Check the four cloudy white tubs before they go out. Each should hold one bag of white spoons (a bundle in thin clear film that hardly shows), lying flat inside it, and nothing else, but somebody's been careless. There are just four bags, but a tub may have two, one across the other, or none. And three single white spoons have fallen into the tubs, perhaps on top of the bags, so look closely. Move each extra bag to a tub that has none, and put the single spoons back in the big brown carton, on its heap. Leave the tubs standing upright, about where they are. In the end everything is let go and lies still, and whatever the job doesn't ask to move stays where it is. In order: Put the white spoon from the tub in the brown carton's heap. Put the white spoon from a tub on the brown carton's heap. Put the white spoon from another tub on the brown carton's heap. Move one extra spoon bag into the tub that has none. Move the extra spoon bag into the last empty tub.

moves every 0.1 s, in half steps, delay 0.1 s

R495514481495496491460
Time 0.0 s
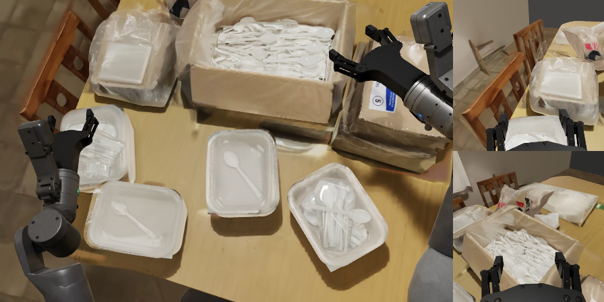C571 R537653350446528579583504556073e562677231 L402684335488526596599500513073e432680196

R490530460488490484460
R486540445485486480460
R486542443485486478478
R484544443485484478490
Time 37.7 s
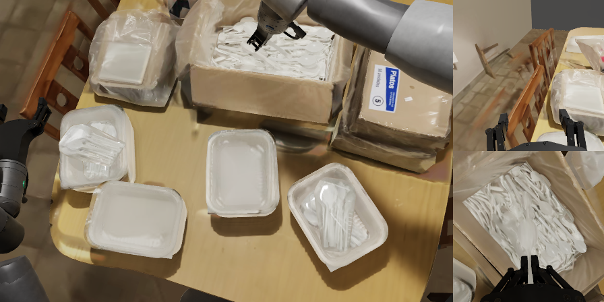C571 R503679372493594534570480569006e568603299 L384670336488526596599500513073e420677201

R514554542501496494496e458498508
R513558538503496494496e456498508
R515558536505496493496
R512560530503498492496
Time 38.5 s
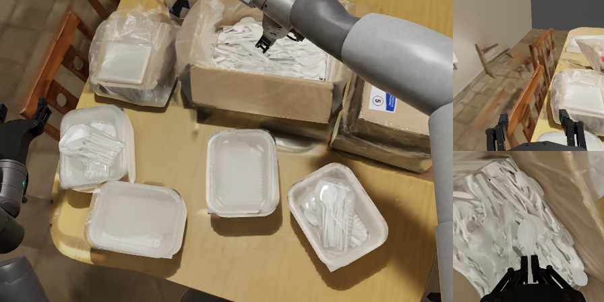C571 R507703384498593536565474572006e554610301 L384670336488526596599500513073e420677201

R503516508500498498496
R503516510
R503518510
R501514508
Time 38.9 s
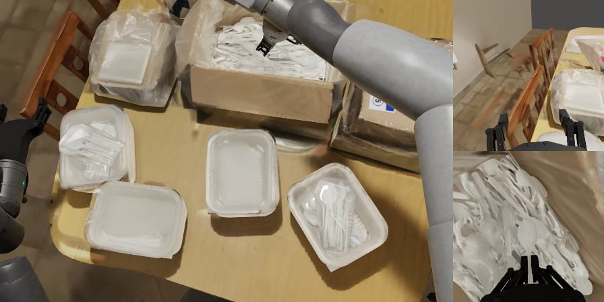C571 R508707385498593536564474572006e550613301 L384670336488526596599500513073e420677201

R499510508502498498496
R499510508
R501510506
R501510506
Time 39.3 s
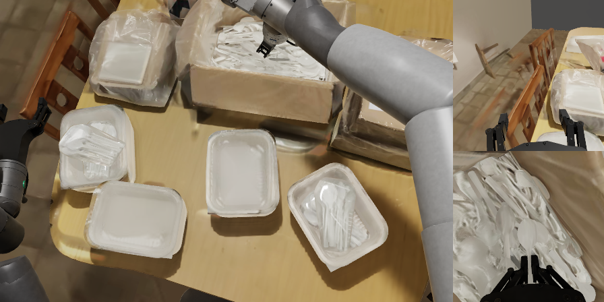C571 R508710386499593536563473573006e548615301 L384670336488526596599500513073e420677201

R501506506
R499502504
R499498504e490494501
R499496504e492492501
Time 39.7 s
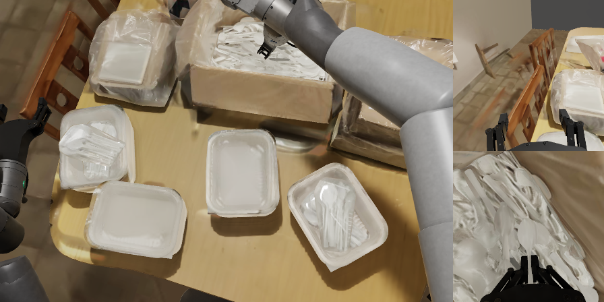C571 R508712386498593536563474573006e547616301 L384670336488526596599500513073e420677201

R501490508
R499488508
R497490508
R499494506
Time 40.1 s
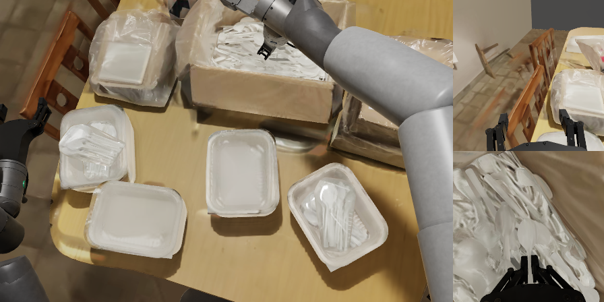C571 R508712387499593536563473573006e546615301 L384670336488526596599500513073e420677201

R500496502
hold
hold
hold
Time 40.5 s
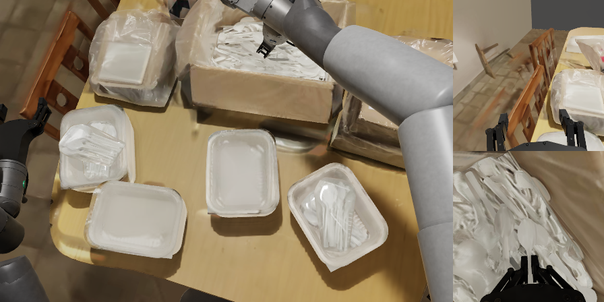C571 R508711387499593536563473573006e546615301 L384670336488526596599500513073e420677201

hold
R502500500500500498517
R500498500500500498517
R498498500500500500514
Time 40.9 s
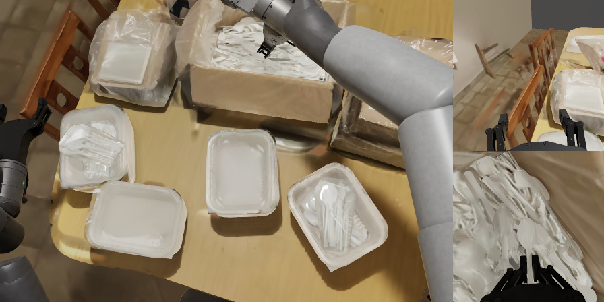C571 R508711387499593536563472573013e546615301 L384670336488526596599500513073e420677201

hold
hold
hold
hold
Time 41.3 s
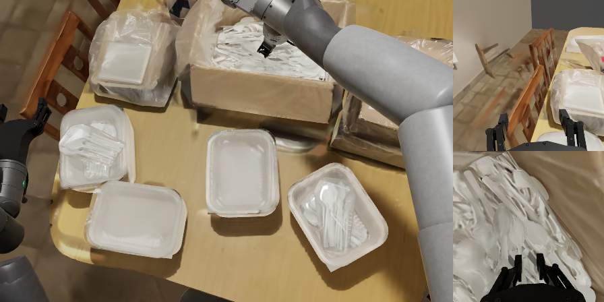C571 R508711387499593536563472573021e547614301 L384670336488526596599500513073e420677201

R501468490500498500540
R505438480498496498540
R507418481495484495540
R505420480491470491522
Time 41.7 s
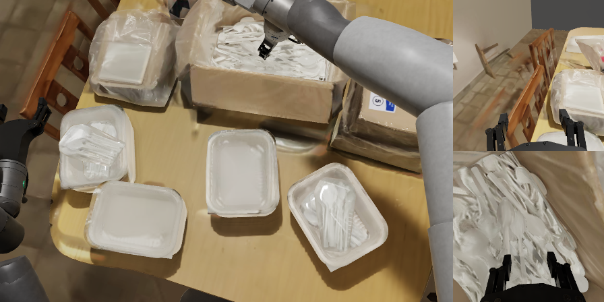C571 R508704384499594535560473575056e551609301 L384670336488526596599500513073e420677201

R511424477492466489510
R514426474492466489500
R515434464490466488500
R516440458489464490500
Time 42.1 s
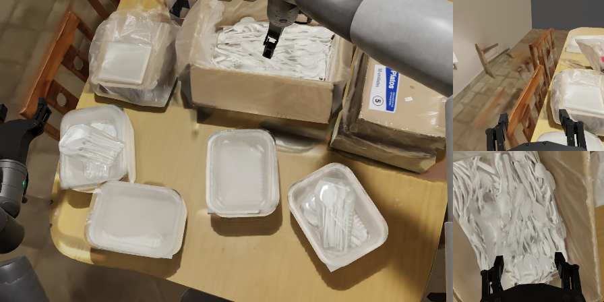C571 R509690378498596527538476589072e555595300 L384670336488526596599500513073e420677201

R518454448491466493500e546460486
R522464443491468493500e555472486
R514482433489468494500
R514488433491466495500
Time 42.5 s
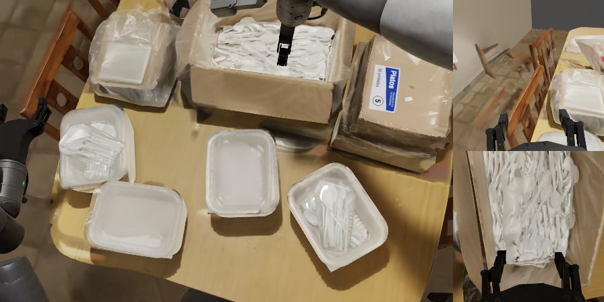C571 R513682367498598520513481597072e562587297 L384670336488526596599500513073e420677201

R520502430491466495500e551492485
R522508432490466497500e554506488
R514516429488466498500
R516518428488466496500
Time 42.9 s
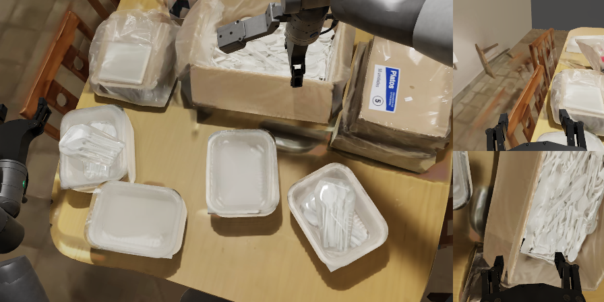C571 R516682354497599513488487598072e571584295 L384670336488526596599500513073e420677201

R520516432488466496500
R520516432488468498500e546518486
R520516432490468499500e548524487
R514520427488466502500
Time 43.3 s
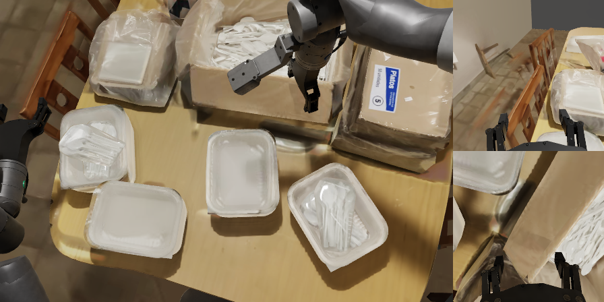C571 R519685340497600505464495593072e578585292 L384670336488526596599500513073e420677201

R516520428488466500500
R522518432490466501500
R520516432490466501500e539518483
R520516430490466503500e539522483
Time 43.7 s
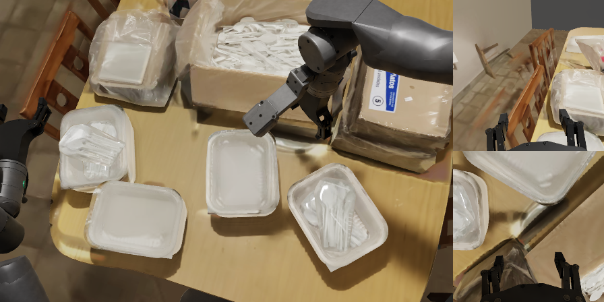C571 R522688326496600496442501581072e585587289 L384670336488526596599500513073e420677201

R514520427489468505500
R520520428490468503500
R520518430490466503500
R520516432489466505500
